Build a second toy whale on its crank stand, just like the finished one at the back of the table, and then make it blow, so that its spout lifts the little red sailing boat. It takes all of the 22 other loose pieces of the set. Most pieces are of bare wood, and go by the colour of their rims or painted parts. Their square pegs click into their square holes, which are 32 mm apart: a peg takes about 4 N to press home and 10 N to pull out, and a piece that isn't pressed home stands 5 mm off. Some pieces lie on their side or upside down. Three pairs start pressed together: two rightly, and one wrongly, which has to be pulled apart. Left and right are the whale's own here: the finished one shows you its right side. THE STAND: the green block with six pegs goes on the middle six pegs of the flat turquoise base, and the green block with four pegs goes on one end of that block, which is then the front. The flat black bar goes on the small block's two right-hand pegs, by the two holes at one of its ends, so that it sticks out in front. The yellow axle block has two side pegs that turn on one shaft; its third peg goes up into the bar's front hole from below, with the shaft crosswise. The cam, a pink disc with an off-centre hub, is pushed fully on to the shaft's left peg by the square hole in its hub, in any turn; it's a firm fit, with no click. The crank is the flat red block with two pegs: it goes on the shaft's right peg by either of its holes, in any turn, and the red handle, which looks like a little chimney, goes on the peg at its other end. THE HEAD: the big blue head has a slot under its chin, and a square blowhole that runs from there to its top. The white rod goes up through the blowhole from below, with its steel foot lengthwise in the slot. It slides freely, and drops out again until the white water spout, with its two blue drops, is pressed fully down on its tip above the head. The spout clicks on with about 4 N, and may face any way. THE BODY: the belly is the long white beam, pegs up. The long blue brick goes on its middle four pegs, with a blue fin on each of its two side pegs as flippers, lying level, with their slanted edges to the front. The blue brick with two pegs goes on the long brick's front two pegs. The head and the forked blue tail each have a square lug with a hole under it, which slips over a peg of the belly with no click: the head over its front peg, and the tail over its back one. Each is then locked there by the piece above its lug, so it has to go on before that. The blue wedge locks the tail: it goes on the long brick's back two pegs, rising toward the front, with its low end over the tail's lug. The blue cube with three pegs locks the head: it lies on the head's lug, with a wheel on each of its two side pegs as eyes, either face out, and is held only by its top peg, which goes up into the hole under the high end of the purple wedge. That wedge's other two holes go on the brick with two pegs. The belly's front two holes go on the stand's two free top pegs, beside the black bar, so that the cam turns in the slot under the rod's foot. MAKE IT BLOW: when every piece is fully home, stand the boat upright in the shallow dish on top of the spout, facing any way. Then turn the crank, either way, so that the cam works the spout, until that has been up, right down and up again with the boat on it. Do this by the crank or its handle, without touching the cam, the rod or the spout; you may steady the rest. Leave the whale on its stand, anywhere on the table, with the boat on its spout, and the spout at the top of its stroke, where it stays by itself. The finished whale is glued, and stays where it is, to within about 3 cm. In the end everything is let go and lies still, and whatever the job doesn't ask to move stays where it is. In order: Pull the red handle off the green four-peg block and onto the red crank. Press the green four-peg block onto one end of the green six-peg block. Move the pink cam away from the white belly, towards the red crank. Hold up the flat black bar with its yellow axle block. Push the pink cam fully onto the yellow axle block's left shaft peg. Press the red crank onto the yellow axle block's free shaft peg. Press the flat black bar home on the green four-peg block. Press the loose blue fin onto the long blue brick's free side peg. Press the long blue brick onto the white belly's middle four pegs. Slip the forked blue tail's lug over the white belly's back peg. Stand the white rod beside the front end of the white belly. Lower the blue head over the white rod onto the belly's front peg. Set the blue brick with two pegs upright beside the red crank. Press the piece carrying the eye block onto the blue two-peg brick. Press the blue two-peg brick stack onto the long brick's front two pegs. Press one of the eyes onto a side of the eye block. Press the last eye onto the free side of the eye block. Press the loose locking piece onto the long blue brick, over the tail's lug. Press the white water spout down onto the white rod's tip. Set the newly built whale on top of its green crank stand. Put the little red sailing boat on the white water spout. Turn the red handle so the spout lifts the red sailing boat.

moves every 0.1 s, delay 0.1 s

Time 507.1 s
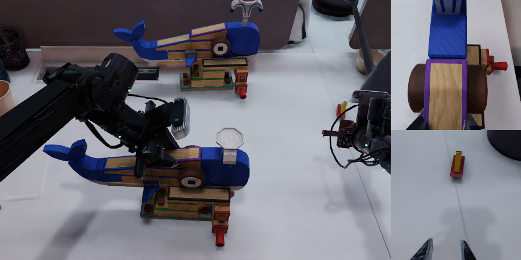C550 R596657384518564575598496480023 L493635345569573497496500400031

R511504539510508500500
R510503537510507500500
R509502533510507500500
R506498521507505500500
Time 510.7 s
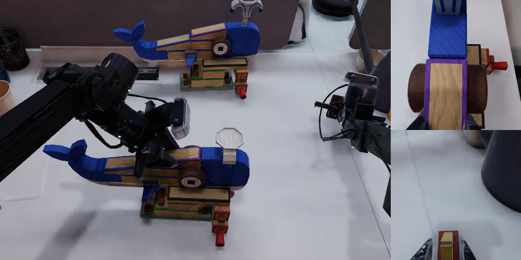C550 R605668416529548582594501466023 L493635345569573497496500400031

R501508505
R501508504
R500506502
R500505500
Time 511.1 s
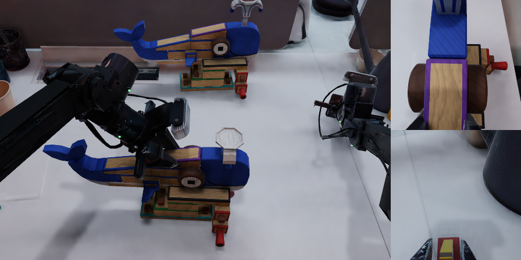C550 R606669418529549582594501466023 L493635345569573497496500400031

R499503499
R499503499
R499503499
R500503499
R500503499
hold
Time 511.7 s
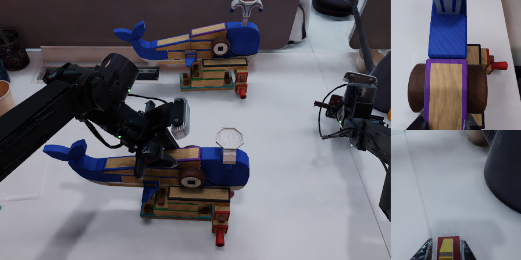C550 R606670418529550582594501466023 L493635345569573497496500400031

hold
hold
R499501500500500500477
R499501500500500500477
R500500500500500500490
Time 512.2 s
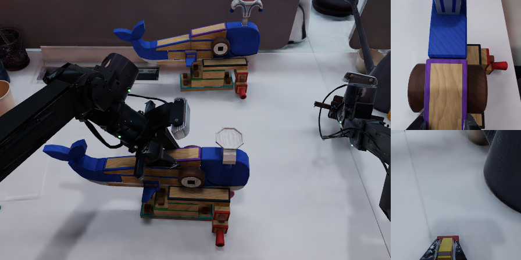C550 R606670418529550582594501467009 L493635345569573497496500400031

R500500500500500500492
R500500500500500500492
R500500500500500500492
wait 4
R500489499
R499478499
R492464490499499501492
R486450484501498501492
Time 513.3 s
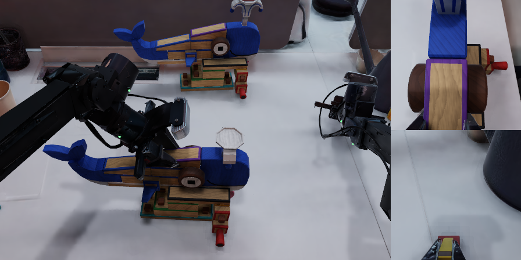C550 R605667416528553580594500467009 L493635345569573497496500400031

R477447476502497501492
R471454470501496501492
R469462465499496501492
R469462464499497501492
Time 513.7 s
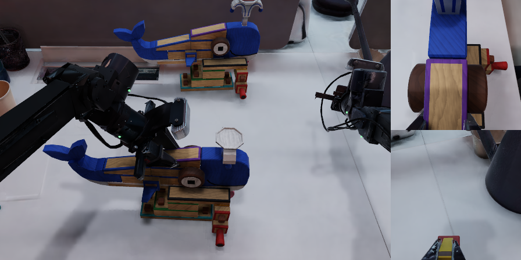C550 R596650405524552582596501472009 L493635345569573497496500400031

R470461464500497501492
R471461463500498501492
R472462463500498501492
R472464462499498501492
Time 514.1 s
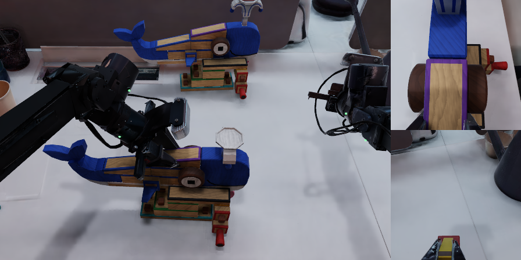C550 R584635392520553583597501476009 L493635345569573497496500400031

R472464462499498501492
R472465462499498501492
R472465462500498500492
R472466462500498500492
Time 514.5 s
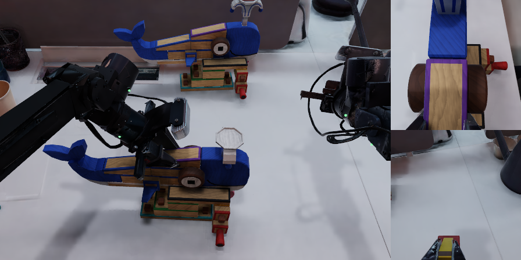C550 R573621378515553583598502481009 L493635345569573497496500400031

R474473467500498500492
R476479472
R477484475499499500492
R474486477
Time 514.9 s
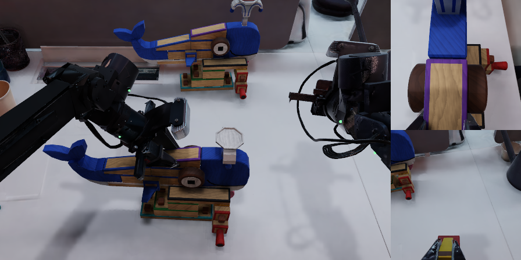C550 R562612367512554584599501485009 L493635345569573497496500400031

R472484480500499500492
R471484481501499501492
R470487482
R469489483502500500492
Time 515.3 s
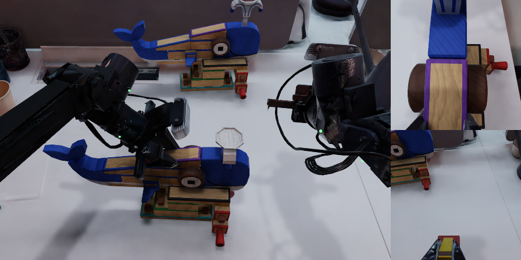C550 R550608360509554584599501489009 L493635345569573497496500400031

R469491485502500500492
R469491485501500500492
R468491486501500501492
R468494486501499500492
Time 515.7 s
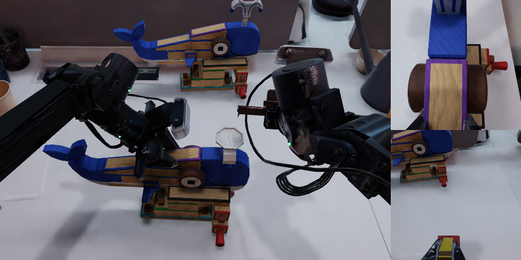C550 R536604354506552585600501492009 L493635345569573497496500400031

R469496486
R470495487502500500492
R473495489
R485496493
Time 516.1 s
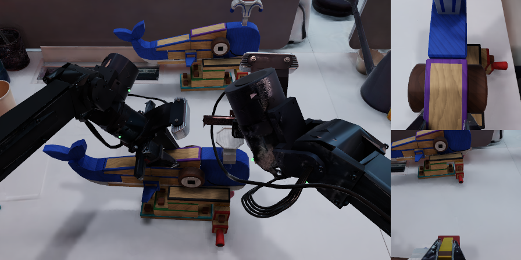C550 R523603349503552586600501496009 L493635345569573497496500400031

R489499494501501500492
R490500494
R488501495
R490501496501501500492
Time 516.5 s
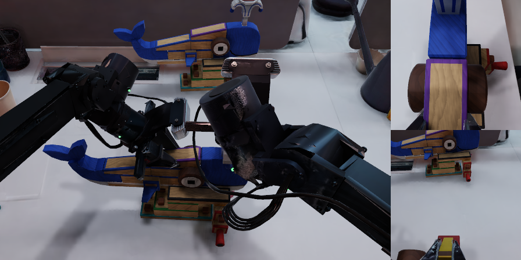C550 R518604347502552586600501497009 L493635345569573497496500400031

R495499497
R499500498
R501503500
R501506500
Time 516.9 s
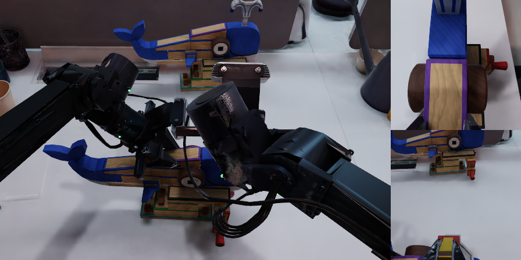C550 R516605346502551586600501497009 L493635345569573497496500400031

R500506500
R500505500
R501502500
hold
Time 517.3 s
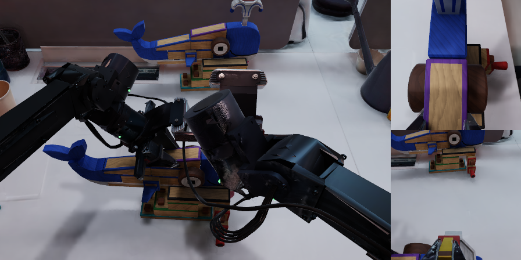C550 R515608346502552586600500497009 L493635345569573497496500400031

R502498500
R502497500
R502498500
R502498500
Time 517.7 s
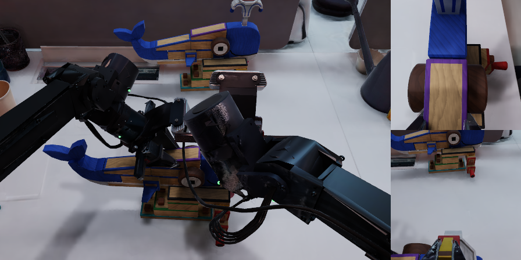C550 R515608346503551586600500496009 L493635345569573497496500400031

hold
hold
hold
hold
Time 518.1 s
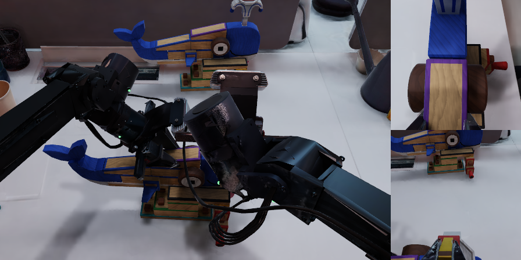C550 R516608346504551586600501495009 L493635345569573497496500400031

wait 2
R501501500501499500492
R503501499502498501492
R502501500
hold
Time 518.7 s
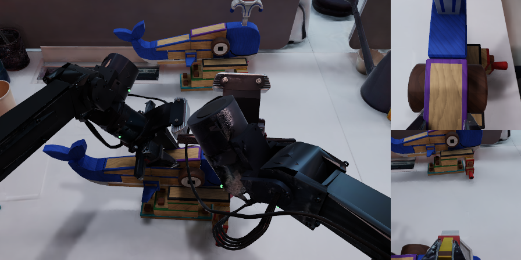C550 R517608346503549587600502496009 L493635345569573497496500400031

R499502501
R499504500
R499504500
R498503500
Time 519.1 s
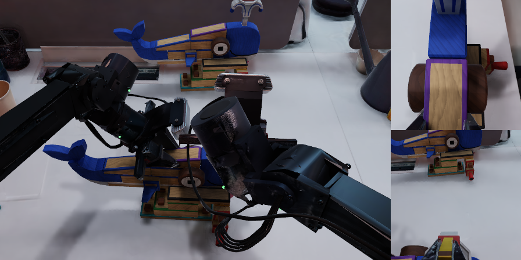C550 R517608346503549587600502496009 L493635345569573497496500400031

R498503500
R499504500
R499505500
R499504500
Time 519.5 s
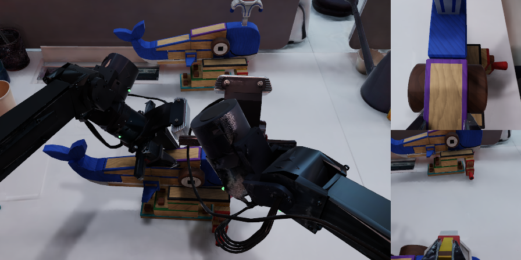C550 R517609346503549587600502496009 L493635345569573497496500400031

R498502500
R499501500
R499501500
R499501500
R498502500
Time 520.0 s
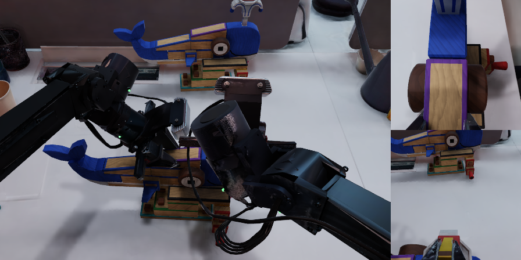C550 R517610346502549587600502496009 L493635345569573497496500400031

hold
hold
hold
hold
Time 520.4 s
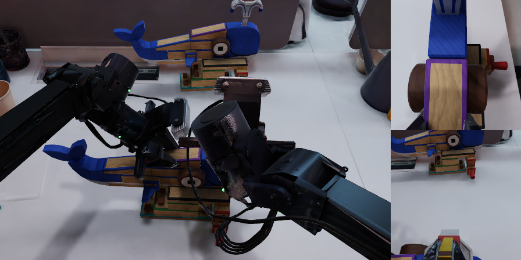C550 R516610346502549587600502497009 L493635345569573497496500400031

R500501500500499500514
R500501500500499500509
R500501500500500499506
hold
hold
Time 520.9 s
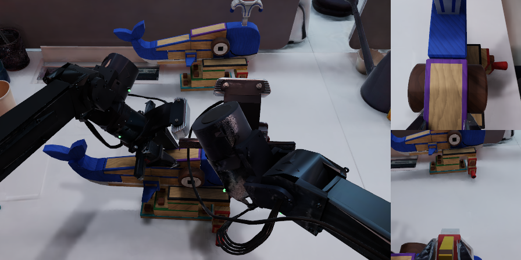C550 R516610346501549587600502498017 L493635345569573497496500400031

hold
R500494490
R500489480500501500500
R504495470500501501483
R510502466501502501483
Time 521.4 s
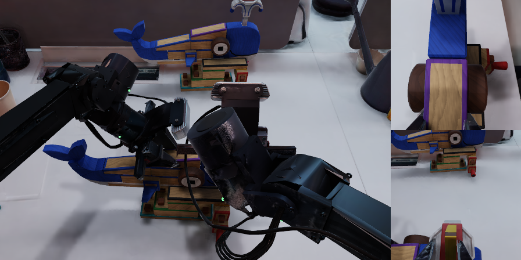C550 R516608339501548587600502498006 L493635345569573497496500400031

R510509471500501500494
R511516474
R513521475
R513523474501502500500
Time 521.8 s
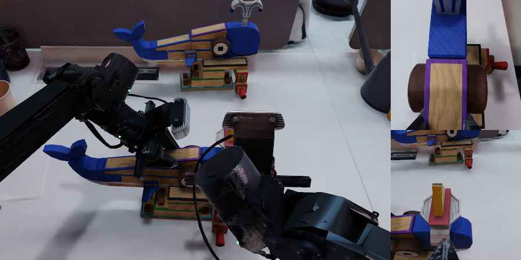C550 R520613328501549587600501498000 L493635345569573497496500400031

R512524475
R513525475
R513525476
R510527479502502501500
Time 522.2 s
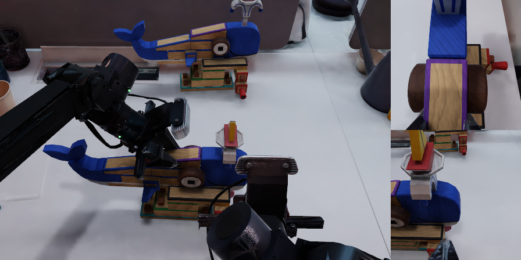C550 R525623318501548588600500498000 L493635345569573497496500400031

R508530481502502501500
R506532482
R503533487
R499535492502502501500
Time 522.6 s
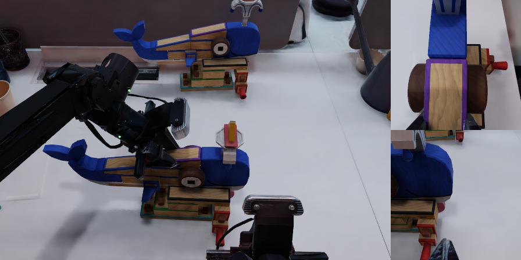C550 R527635311502547588600500498000 L493635345569573497496500400031

R497536495502502501500
R495536497
R493535500502501501500
R492535501
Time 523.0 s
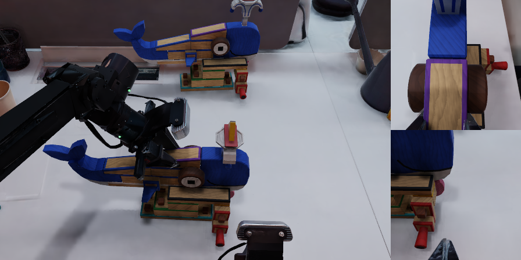C550 R525649309502546589600500497000 L493635345569573497496500400031

R492535504503501501500
R493533506503502501500
R494529507
R497517505
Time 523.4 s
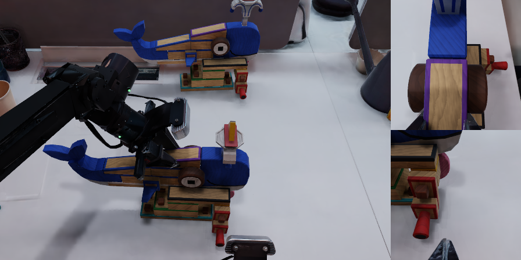C550 R522662311503545589600501497000 L493635345569573497496500400031

R499512508
R501511512
R502512512
R500510509
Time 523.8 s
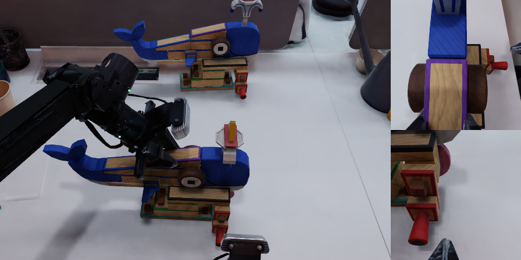C550 R522666315504544590600502495000 L493635345569573497496500400031

R499507505
R500506504
R501505505
R501505507
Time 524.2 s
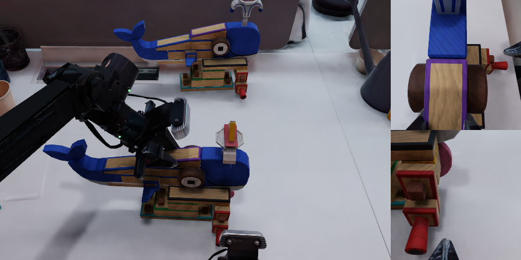C550 R521667317504543590600502495000 L493635345569573497496500400031

R501505507
R501504507
R500503505
R500503502
